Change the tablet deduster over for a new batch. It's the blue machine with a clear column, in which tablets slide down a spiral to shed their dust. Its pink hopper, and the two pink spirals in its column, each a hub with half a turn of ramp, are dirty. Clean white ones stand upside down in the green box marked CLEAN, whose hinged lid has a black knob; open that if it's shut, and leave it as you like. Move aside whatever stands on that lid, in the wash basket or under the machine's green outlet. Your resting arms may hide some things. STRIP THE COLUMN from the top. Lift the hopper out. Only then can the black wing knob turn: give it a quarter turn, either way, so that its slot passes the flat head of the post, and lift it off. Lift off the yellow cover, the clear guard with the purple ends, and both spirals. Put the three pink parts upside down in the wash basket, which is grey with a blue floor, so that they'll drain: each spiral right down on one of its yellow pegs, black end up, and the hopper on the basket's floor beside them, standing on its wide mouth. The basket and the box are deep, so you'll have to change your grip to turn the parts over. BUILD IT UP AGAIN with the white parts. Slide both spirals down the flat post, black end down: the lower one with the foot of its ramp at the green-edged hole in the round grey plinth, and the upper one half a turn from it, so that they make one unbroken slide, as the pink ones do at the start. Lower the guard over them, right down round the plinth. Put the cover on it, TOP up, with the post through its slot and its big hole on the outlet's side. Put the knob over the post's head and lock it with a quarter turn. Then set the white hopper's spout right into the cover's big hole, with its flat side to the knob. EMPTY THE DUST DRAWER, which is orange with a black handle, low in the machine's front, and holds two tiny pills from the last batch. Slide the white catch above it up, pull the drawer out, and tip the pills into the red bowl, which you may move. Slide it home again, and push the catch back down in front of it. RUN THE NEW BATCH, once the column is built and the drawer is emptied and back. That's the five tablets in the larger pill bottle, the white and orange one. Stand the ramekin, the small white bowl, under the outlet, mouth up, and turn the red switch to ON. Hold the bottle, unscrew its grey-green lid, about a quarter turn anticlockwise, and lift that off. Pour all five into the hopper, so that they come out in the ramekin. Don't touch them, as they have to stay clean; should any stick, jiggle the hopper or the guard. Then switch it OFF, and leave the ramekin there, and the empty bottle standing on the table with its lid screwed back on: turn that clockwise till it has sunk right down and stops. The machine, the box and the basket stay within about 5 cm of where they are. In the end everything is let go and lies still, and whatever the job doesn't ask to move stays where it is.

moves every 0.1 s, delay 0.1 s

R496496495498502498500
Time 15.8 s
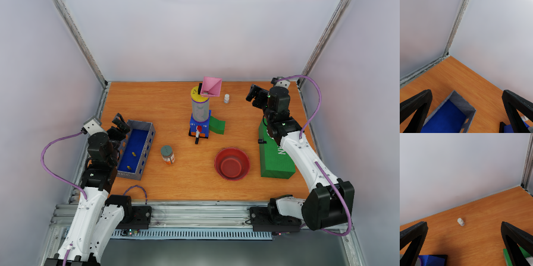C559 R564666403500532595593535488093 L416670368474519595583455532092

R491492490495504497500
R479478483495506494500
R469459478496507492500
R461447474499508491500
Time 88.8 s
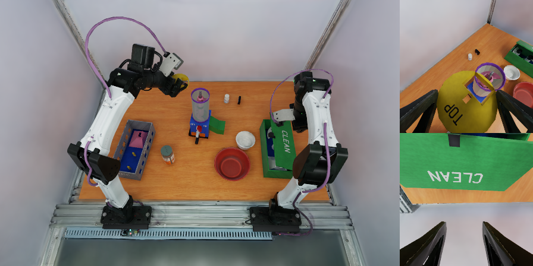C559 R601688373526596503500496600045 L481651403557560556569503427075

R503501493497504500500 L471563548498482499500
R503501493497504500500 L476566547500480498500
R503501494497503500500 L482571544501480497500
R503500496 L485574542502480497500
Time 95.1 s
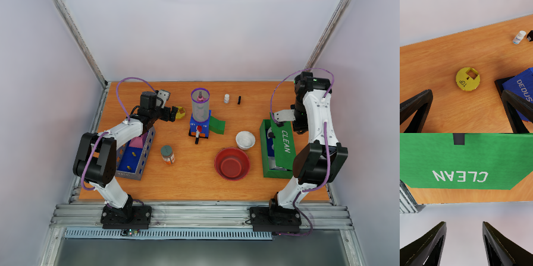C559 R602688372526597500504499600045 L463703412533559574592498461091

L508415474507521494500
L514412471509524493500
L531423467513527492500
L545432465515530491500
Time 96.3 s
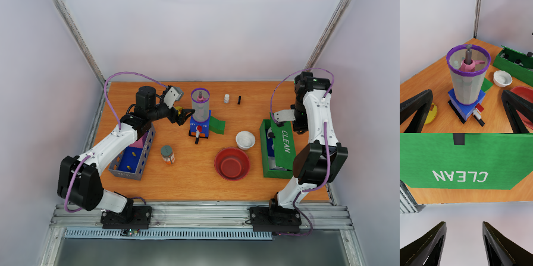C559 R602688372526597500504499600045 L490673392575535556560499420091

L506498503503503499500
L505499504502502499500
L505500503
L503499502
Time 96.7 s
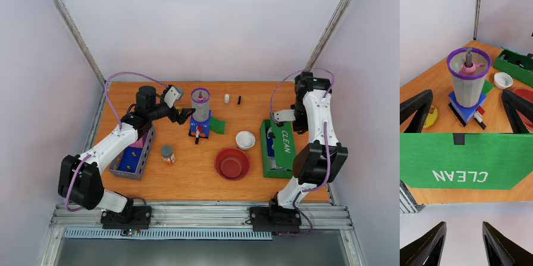C559 R602688372526597500504499600045 L490673392576534556559500419091

L502496501
L501495500
L500496500
L500496500
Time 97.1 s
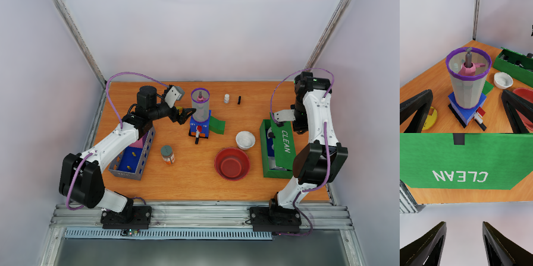C559 R602688372526597500504499600045 L491673393577533555558500419091

L500496501
L500497500
L499497501
L499497501
L500497500
L500497500
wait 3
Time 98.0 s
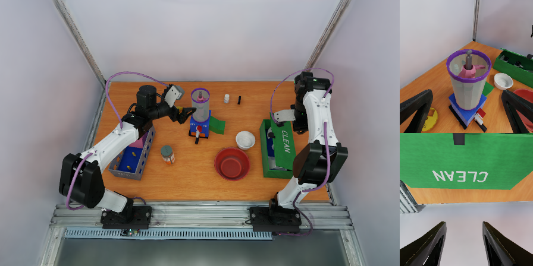C559 R602688372526597500504499600045 L491672393577533555558500419091

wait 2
L508505506500500500500
L517508512501500499500
L525514519
L530520523
L529520524
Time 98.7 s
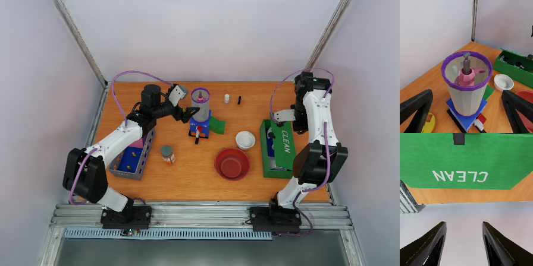C559 R602688372526597500504499600045 L496675395578533553556501417091

L527516524500497499500
L517507518501497498500
L509500512501497498500
L502497507501496498500
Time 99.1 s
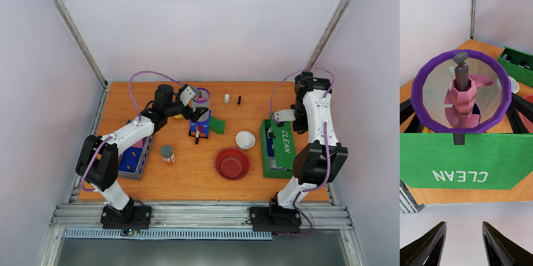C559 R602688372526597500504499600045 L504681400578534552555501417091

L500496506501496498500
L500497505500497498500
L500498504500497498500
L501499504
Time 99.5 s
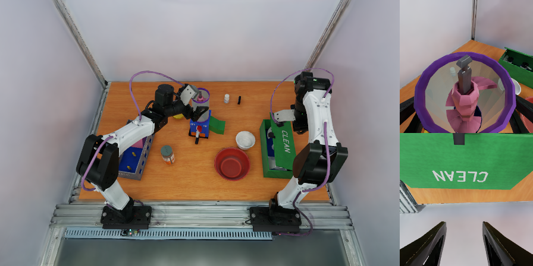C559 R602688372526597500504499600045 L504680401578533554557501418091

L501500503
L501501501
L500503501
L500503500
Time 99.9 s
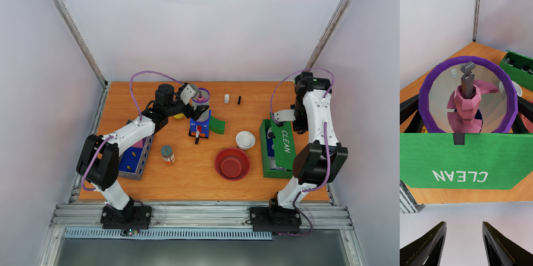C559 R602688372526597500504499600045 L504679402577532555558500419091

L500503500
L500502500
hold
hold
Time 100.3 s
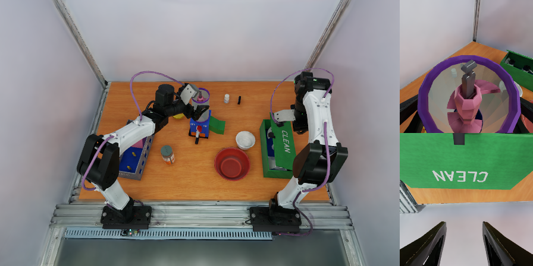C559 R602688372526597500504499600045 L504680402577532555558500419091

L500501499500500501494
L500500499500500501494
L500501499500500501489
L500500499500500500489
L499501499500501500489
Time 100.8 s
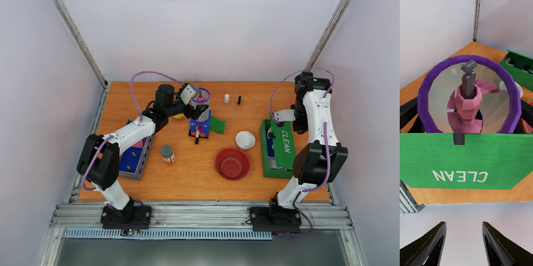C559 R602688372526597500504499600045 L504680402577532555558500419081

L499501499500501500489
L499501499500500501489
L499500500500500500489
L499501500500500500494
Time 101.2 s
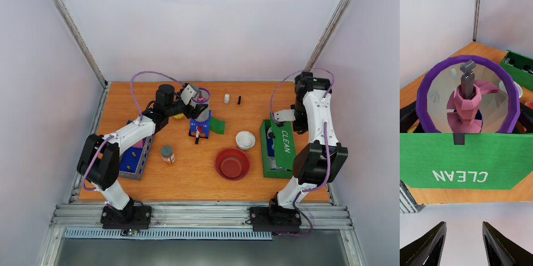C559 R602688372526597500504499600045 L504680402577532555558500419074

L499501500500500500494
L499501500500500500494
L499501500500500500504
L500501499
hold
L499496497500500500508
L497492496501500500500
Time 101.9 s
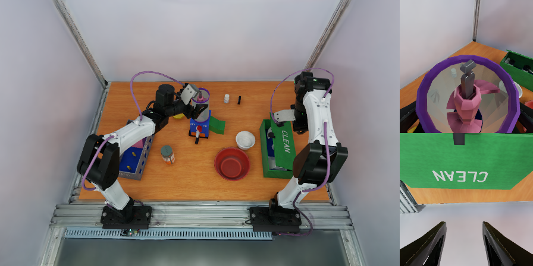C559 R602688372526597500504499600045 L504680402577532555558500419074

L496483495
L496473494500500500500
L496463493
L497453494
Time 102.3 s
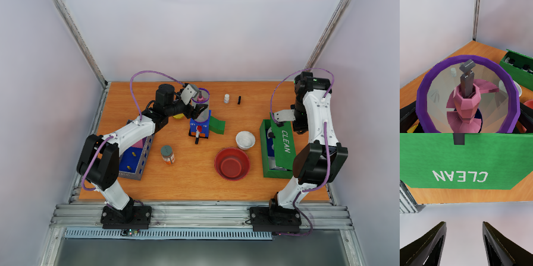C559 R602688372526597500504499600045 L504680402577534555558500419074

L497443494502500498500
L498437493504501497500
L498431493506501496500
L498429492507501496500
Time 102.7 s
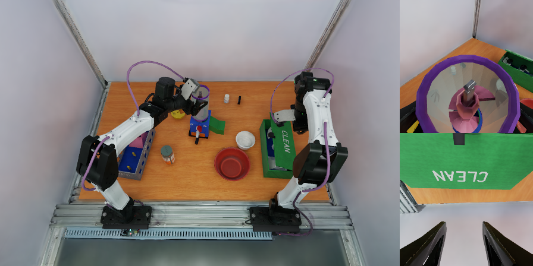C559 R602688372526597500504499600045 L504674402575539553559497419074

L498429492507501496500
L497431491507501496500
L497433491506501496500
L497436491506501496500
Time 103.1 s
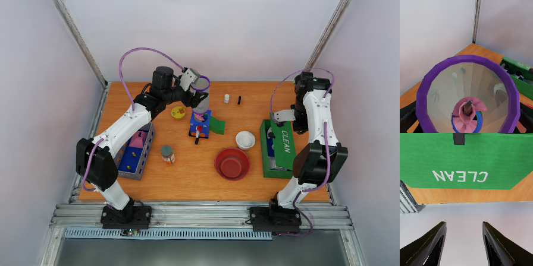C559 R602688372526597500504499600045 L504661402575538554559498419074

L497438491505501496500
L498441492504501497500
L498445493503501497500
L500450495503501498500
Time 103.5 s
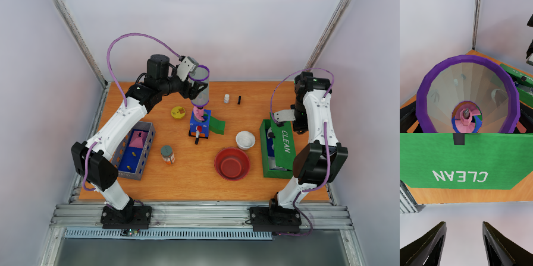C559 R602688372526597500504499600045 L503646401576535555559499419074

L500456497503501498500
L501459498503501498500
L501469498503501498500
L501477497503501498500
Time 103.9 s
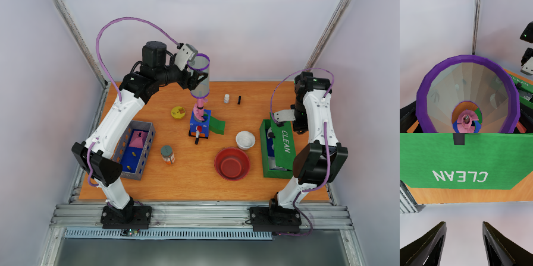C559 R602688372526597500504499600045 L503635401576533555559500419074

L500485496502501498500
L500487498502501498500
L500484498504501497500
L501481498505501497500
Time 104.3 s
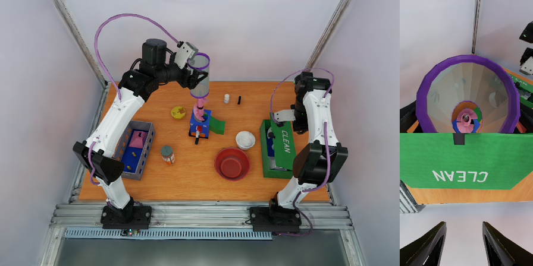C559 R602688372526597500504499600045 L503635401576536555559499419074

L501481497505501496500
L501482498505501497500
L500487499504501497500
L500490499503501498500
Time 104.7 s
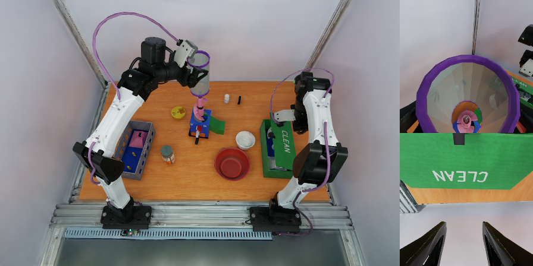C559 R602688372526597500504499600045 L503632401576534555558500419074

L501493499
L500495499
L500496499
L499497499
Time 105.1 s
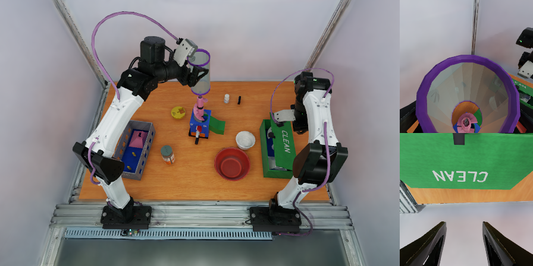C559 R602688372526597500504499600045 L504631401577532555558501418074

L499498499
L499498499
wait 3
R486504500501502499494 L489496491500500500504
R472507500501505499494 L479493483
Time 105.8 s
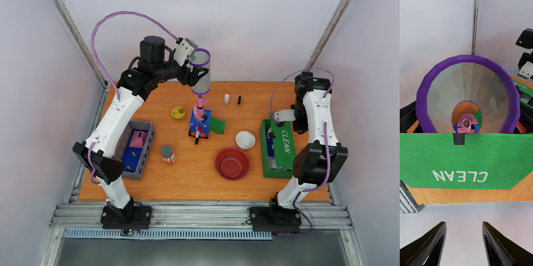C559 R602688372526597500505499600044 L504630401578531555558501418074

R448513500500505498494 L458498480501496500500
R430519500499505497500 L441506479500491500500
R433520498498504496500 L436528495499484501500
R444521498498504496500 L439543514499480501500
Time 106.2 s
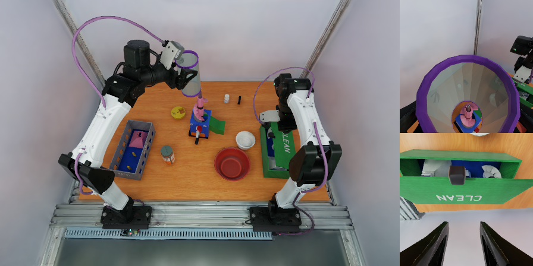C559 R585690373527596503503497600038 L491628395575529559562501421074

R471518498497506496500 L448560531498477501500
R491516498496506496500 L450571543496475502500
R502512498496505496500 L450573548496474501500
R504510498496504497500 L450566547498474500500
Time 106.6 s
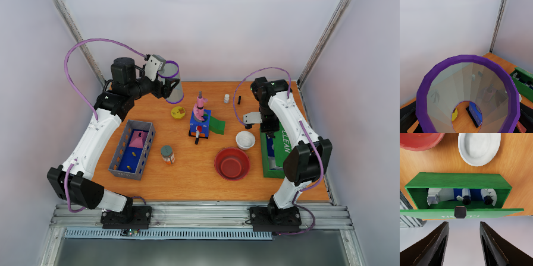C559 R573692373528596503504496600038 L475644400562532572576500435074

R503510498496502497500 L451560547501474500500
R503510498496502497500 L453560548501474499500
R502509498496501498500 L455566552500475499500
R502507499497501498500 L455574554499475499500
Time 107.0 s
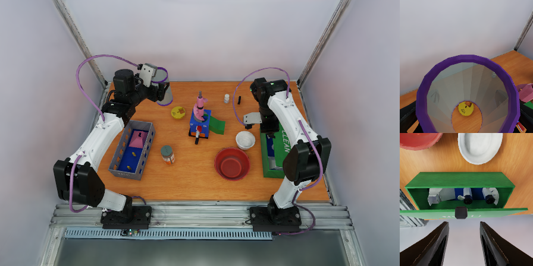C559 R574694372530596501506497600038 L462660411545532583588501452074

R501503499 L456578554498476500500
L457576553498476500500
L461571551499477500500
L462569548499478499500
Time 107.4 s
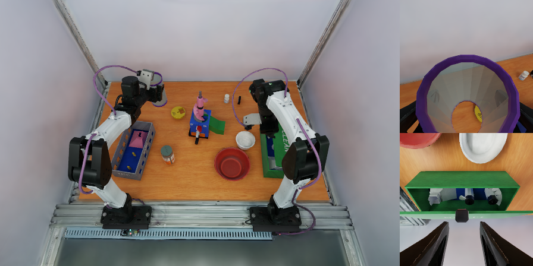C559 R574695372531595499507499600038 L451682427528535589596500470074

L469561536500482499500
L475551527501486500500
L483539516502490500500
L488534509503493500500
